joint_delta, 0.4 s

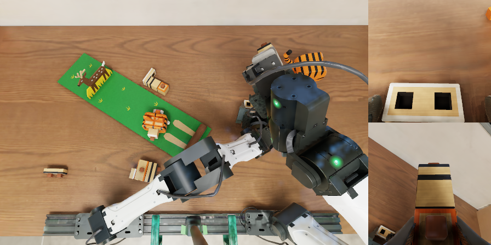R joints 33 63 64 -31 35 -24, 326 -166 353, 91 -13 -39, 15 -77 62, 31. L joints -64 151 108 -2 -46 -36, 386 -231 17, 87 -10 -49, -12 -99 0, 91. Camera 65 33 784, 33 -1 -95, -1 -100 0

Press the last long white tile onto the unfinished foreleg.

R500500500500500500469 L507502504497506506501
